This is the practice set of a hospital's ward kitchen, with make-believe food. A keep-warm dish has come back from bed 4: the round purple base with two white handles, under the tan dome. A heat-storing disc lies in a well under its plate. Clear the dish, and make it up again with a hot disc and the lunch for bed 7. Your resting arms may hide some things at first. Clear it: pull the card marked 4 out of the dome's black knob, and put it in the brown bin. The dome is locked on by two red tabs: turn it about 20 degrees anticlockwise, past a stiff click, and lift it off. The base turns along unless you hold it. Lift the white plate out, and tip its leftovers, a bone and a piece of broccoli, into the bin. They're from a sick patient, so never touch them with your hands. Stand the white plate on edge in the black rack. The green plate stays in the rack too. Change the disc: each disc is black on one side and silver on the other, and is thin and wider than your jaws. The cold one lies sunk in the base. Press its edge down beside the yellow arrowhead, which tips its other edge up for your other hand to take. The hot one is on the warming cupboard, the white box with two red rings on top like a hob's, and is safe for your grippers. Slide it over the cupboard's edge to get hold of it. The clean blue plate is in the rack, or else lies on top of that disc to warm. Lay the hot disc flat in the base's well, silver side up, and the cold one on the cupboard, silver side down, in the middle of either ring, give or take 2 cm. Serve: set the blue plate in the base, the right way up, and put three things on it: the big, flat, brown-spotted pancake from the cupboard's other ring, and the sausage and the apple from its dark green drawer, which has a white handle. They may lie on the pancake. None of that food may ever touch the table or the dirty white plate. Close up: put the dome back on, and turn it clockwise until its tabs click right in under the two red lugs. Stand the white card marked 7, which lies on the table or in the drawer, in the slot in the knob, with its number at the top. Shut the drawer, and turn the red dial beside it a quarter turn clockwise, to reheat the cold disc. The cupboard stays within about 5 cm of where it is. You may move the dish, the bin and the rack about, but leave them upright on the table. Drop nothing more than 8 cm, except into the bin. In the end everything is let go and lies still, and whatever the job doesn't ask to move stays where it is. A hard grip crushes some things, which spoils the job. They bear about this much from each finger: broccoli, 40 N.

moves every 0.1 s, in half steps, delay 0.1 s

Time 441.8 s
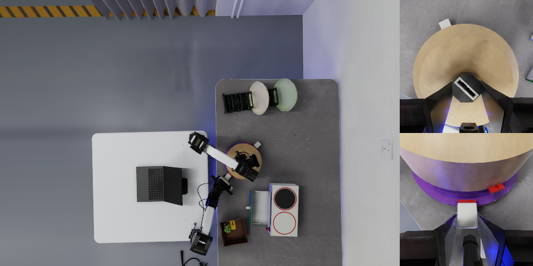C589 R539996189547571552574500433028 L562967214521597510542500409040

L502510498
L502512500
L502516500
L502516500
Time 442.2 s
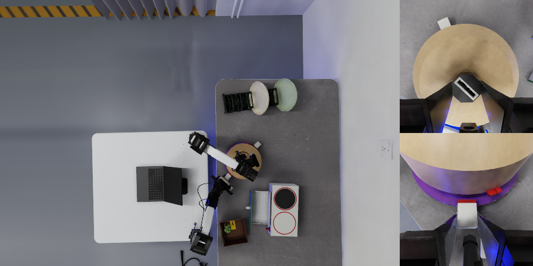C589 R539996189547571552574500433028 L562970214521597510542500409040

L502510500
L502508498
L502512498
L500516500
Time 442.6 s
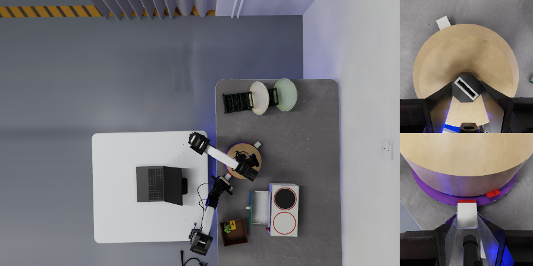C589 R538996189547571552574500433028 L562971214521597510542500409040

L500512500
L500512498
L500514498
L500516500
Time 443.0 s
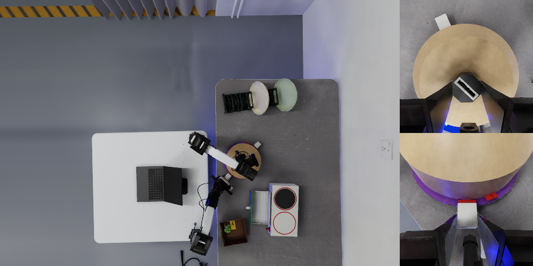C589 R538995189547571552574500433028 L562974214521597510542500409040

L502510500
L500506500
hold
L500504500500512500490
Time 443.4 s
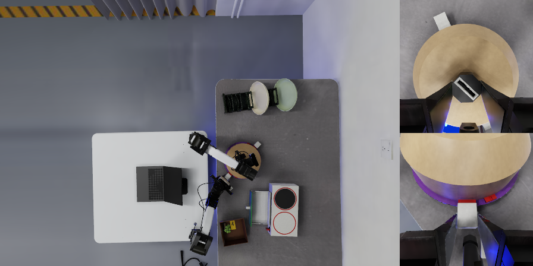C589 R538995189547571552574500433028 L562975214521597509542499409040

L500504500500526500490
L500504500502538500490
L498502500502544502490
L498502498500546502490
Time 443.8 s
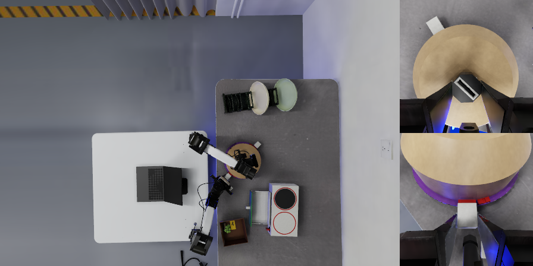C589 R538996189547571552574500433028 L562975214523597506528499404040

L496504498500544502490
L496502498500536502490
L496502498502530502490
L496502498500518502490
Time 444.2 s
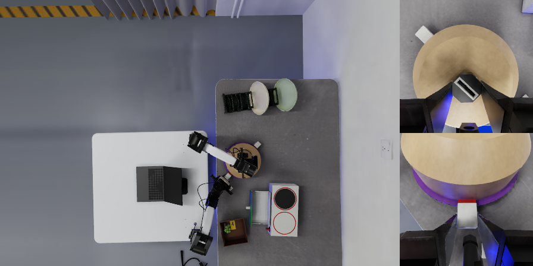C589 R538995190547571553574501433028 L562975214524597500504499400040

L496502498502512502490
L496502498502512502490
L498502498502510502490
L498502498502510502490
L498502498502510502490
L498502498502510502490
L496502498502510502490
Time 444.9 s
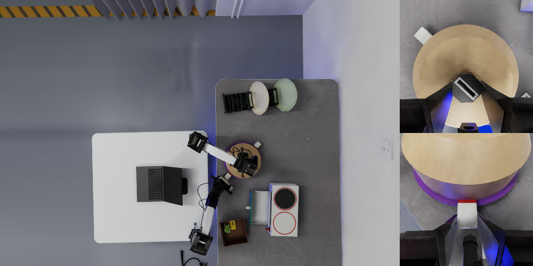C589 R538995190547571553574501433028 L562975214524597499504498400040

L496502498502508502490
L496502498502506502490
L496502498
L496502498
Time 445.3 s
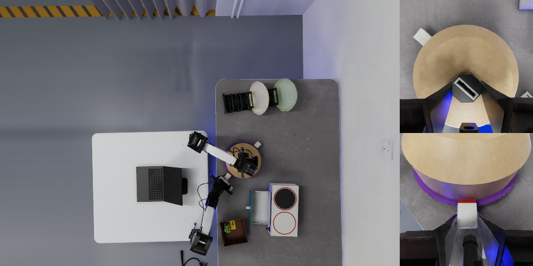C589 R538995190547571553574501433028 L562975214524597499501499400041

hold
hold
hold
R502502498498500498528 L498502498500502500523
R502500498498500500528 L498502500500502500523
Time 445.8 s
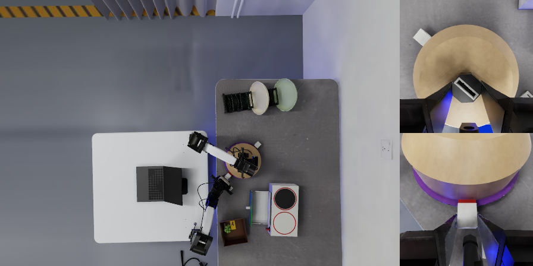C589 R538995190546571553575500434031 L562975213524597499499500400042

R504500496500504500522 L500502500498494500519
R502506494502508504505 L504500502494482500500
R500506494500506504500 L504500502494484500500
R500506494 L502500500494488500500
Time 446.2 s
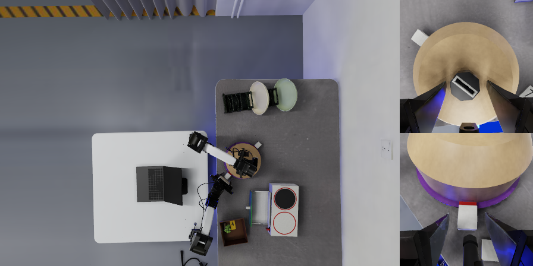C589 R538995190546571553576499435055 L561976213523597499495501400062

R500506496 L502500500496492500500
R500504498
hold
hold
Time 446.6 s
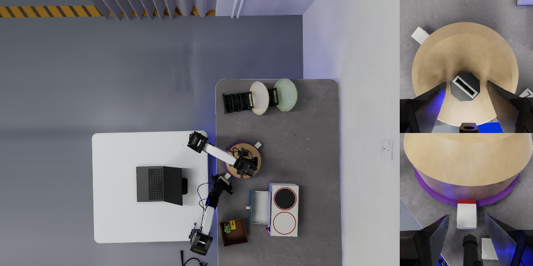C589 R538995190546571553575500434055 L561976213523597499498499400062

hold
R487480483 L502484500
R471458467 L502470500
R471456469 L498470502
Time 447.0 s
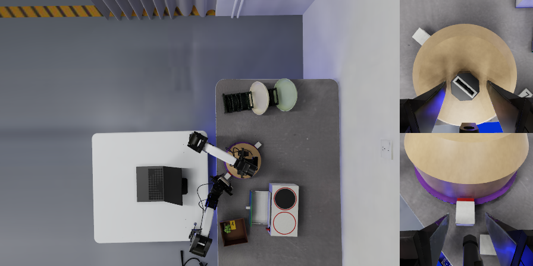C589 R536991187547571553575500434055 L562973213524597498499498400062

R484466455498514502500 L494476502
R497470440498530504500 L496476502
R502480454498524502500 L496482502
R514488453498526502500 L496488502
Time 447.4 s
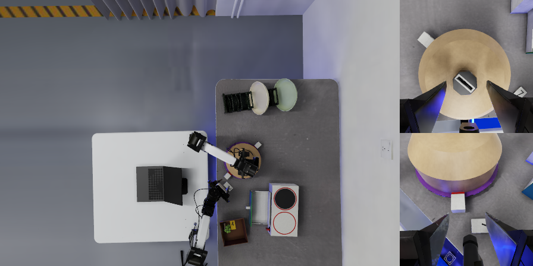C589 R535984179552571547566500425055 L562968213524597498499498400062

R527490441498530502500 L496488502
R526490447498528502500 L498490502
R530494447498526502483 L494492496
R536496444500528502483 L490492492502504502500
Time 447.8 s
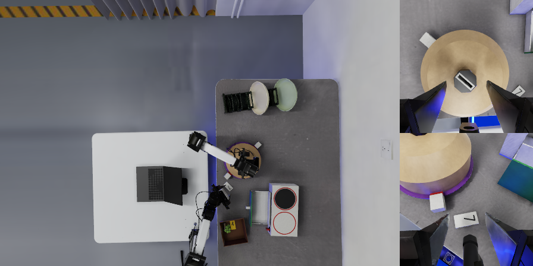C589 R539983169558573537553500415048 L561967213523597498499499400062

R540496444500528500491 L490492490
R542500444498528502500 L490494492502504504500
R548502444498528502500 L492496494
R548502446498528502500 L492496494502504504500
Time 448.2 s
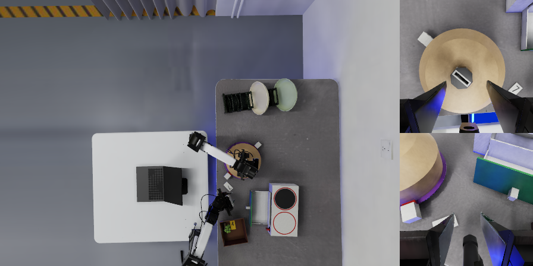C589 R548983158563574524536500407039 L560965211522597498497499400062

R550502450500528500500 L492496494
R554502452500528500500 L492496494
R554500458500526500500 L492496494502504502500
R558502464502528500500 L492496494
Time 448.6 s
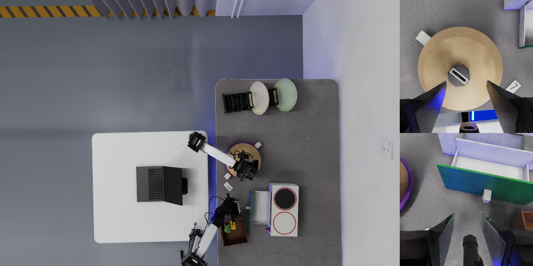C589 R557985148565575511518499402039 L559964210521598498495499400062

R562504465502532500500 L492496494502504504500
R545502476502524498500 L494498496
R543498488502514496500 L494496494
R548496496502510498500 L492494492502504502500
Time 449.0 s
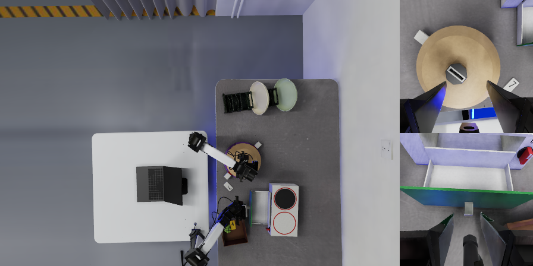C589 R566986143566575501503499400039 L559964209520598498494499400062

R566492499502506494500 L488492489502506504500
R572492505502500492500 L487492487504506504500
R578492505501496488500 L483494483504508506487
R582490508501496486500 L481496481504510506487
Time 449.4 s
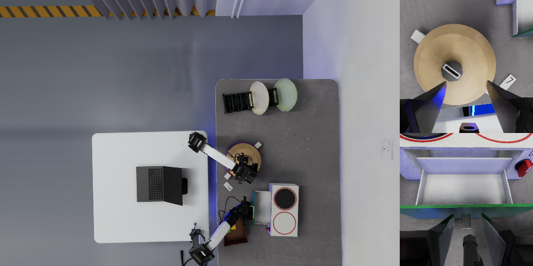C589 R577987142568574498498499400039 L557962206519598498491500400060

R554490508501496488500 L486498489502508506493
R556488508503496488500 L485498485502508506500
R568490507503496488500 L481496479504512508500
R556490506503498488500 L483498483504510506500
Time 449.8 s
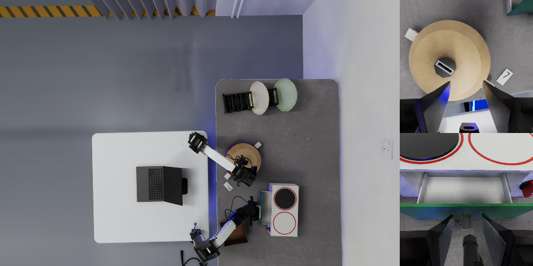C589 R589987142572569498498499400039 L554961203515599498486500401050

R548490506500498490500 L479498481504512508500
R552490506500498492500 L475498475506514508500
R552490504502498492500 L469504469505518512500
R542490506502496494500 L469512471505520512500
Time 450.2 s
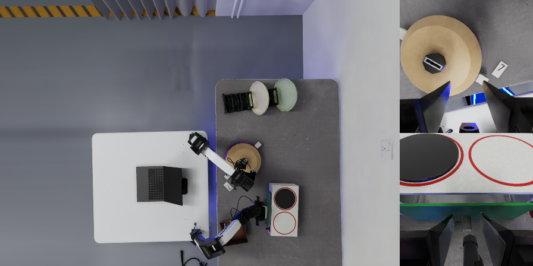C589 R598987142575566498498499400039 L551961198511599499478501402050

R524492507 L469518469505522514500
R512492509 L469520467507522514500
R510492508 L469528467507524516500
R510492508 L469534469507524516500
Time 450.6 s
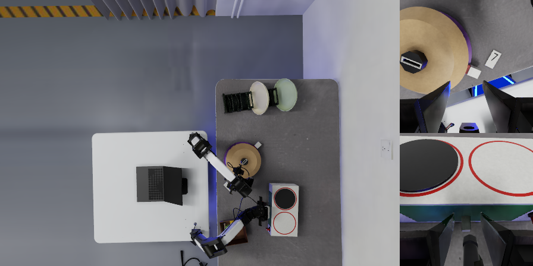C589 R601986142575566498498499400039 L545964191503600501466502406050

R482488507 L473542467507524516500
R456484508 L477546465509526516500
R443486483500500492500 L483546467509524516500
R448492454499502486500 L487544469507522516500
